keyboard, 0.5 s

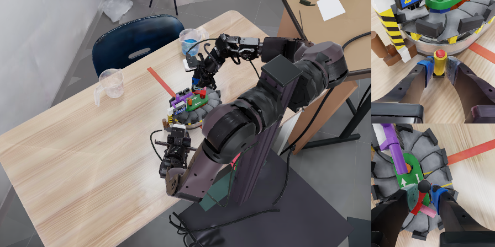R 32 984 781, -50 85 -16, -29 1 96, 14. L -11 1071 642, 20 34 92, 98 0 -21, 14. Camera 1105, 0 85 53, 100 0 0

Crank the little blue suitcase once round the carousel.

R> r1 w5 x14 L> x14
